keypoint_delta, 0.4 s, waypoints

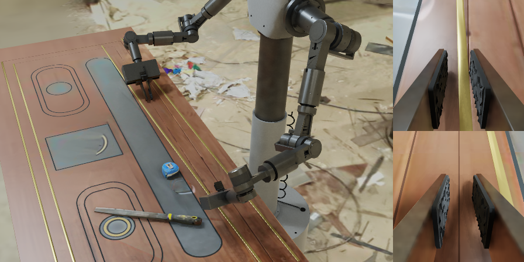R -223 1353 2203, 30 64 -71, -92 0 -39, 18. L 60 1353 1508, -32 64 70, 91 0 42, 17. Base. Camera 1370, 0 57 82, 100 0 0

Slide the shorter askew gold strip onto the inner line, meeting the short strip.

R477466494506501503498500499 L500500500504500502496500498 B500500498
